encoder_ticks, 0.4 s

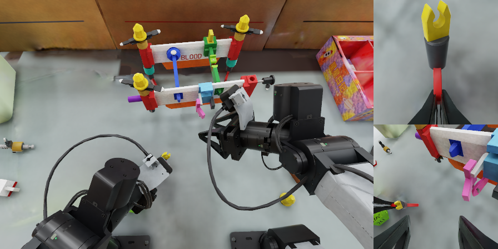R joints 6 63 36 -23 -45 -16, 257 -54 153, 39 75 -54, 71 -61 -34, 54. L joints -31 34 16 -34 -5 23, 180 107 62, 57 -24 -78, -70 -65 -31, 7. Camera 80 6 553, 43 -1 -90, -3 -100 0
2113,2761,2456,1790,1536,1870,54,1690,2439,2230,1664,1986,2306,7

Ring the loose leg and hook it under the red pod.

2075,2822,2526,1721,1654,2029,55,1690,2439,2230,1664,1986,2307,0
